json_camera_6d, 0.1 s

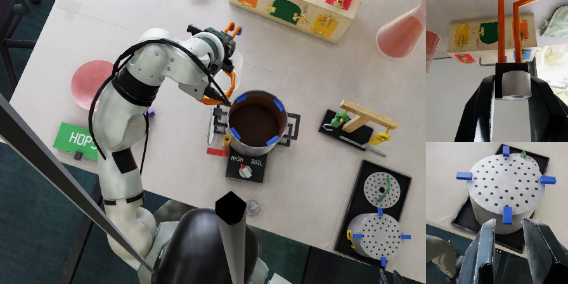R 371 282 791, 1 -73 68, 100 0 -2, 21. L 20 -184 686, 33 -40 85, -86 -51 9, 26. Camera 936, 0 -20 -98
{"right": {"position": [0.371, 0.282, 0.791], "rotation": [-0.009, -0.682, -0.731, 1.000, 0.004, -0.015], "gripper": 0.021}, "left": {"position": [0.020, -0.184, 0.686], "rotation": [-0.397, 0.761, 0.513, -0.855, -0.510, 0.095], "gripper": 0.026}}

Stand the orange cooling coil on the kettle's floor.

{"right": {"position": [0.370, 0.282, 0.791], "rotation": [-0.009, -0.683, -0.731, 1.000, 0.003, -0.016], "gripper": 0.022}, "left": {"position": [0.076, -0.152, 0.678], "rotation": [-0.514, 0.672, 0.533, -0.738, -0.663, 0.125], "gripper": 0.000}}
